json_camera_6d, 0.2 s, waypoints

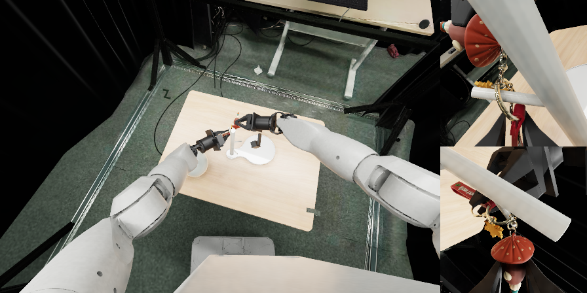R 80 -103 931, -83 -8 54, -54 -8 -84, 23. L 39 -65 999, 82 -44 36, 42 90 15, 15. Base. Camera 1058, -1 -40 -92
{"right": {"position": [0.080, -0.103, 0.931], "rotation": [-0.111, 0.993, -0.026, -0.539, -0.083, -0.838], "gripper": 0.023}, "left": {"position": [0.039, -0.065, 0.999], "rotation": [0.390, -0.030, -0.920, 0.415, 0.898, 0.147], "gripper": 0.015}, "base": [0.000, 0.000, 0.000]}

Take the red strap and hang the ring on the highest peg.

{"right": {"position": [0.081, -0.102, 0.932], "rotation": [-0.112, 0.993, -0.027, -0.540, -0.084, -0.837], "gripper": 0.000}, "left": {"position": [0.036, -0.064, 1.000], "rotation": [0.393, -0.032, -0.919, 0.416, 0.898, 0.147], "gripper": 0.016}, "base": [0.000, 0.000, 0.000]}
